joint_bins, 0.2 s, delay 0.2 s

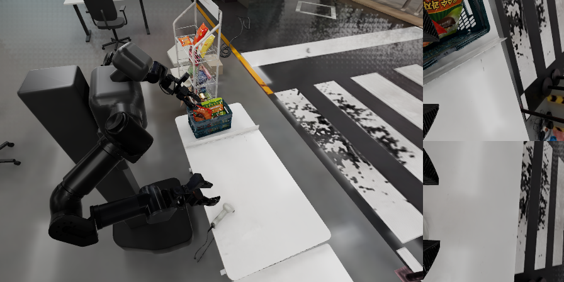R joints 62 -26 -19 -139 -30 19 0, 269 -319 233, 80 12 -59, 14 -99 -1, 64. L joints 35 46 25 -139 48 49 -11, 379 270 295, 66 -40 -64, -48 -88 5, 71. Camera 103 -732 1139, 22 61 -76, 94 -34 0

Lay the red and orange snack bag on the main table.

124 114 122 136 123 142 137 171 92 159 100 151 138 142 115 187
